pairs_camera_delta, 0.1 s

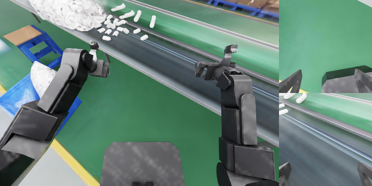R 316 -133 491, -3 -59 80, 100 -2 3, 99. L -194 -100 523, 8 10 99, 99 12 -10, 78. Base. Camera 488, 0 -50 -87

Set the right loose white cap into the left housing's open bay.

R: position x=+18 y=-14 z=-17 rotation rx=+0.1 ry=+0.0 rz=+0.0 | L: position x=+2 y=-4 z=-3 rotation rx=-7.5 ry=-0.5 rz=+2.9 grip=-3 | base forward=+0 left=+0 turn_left=+0.2
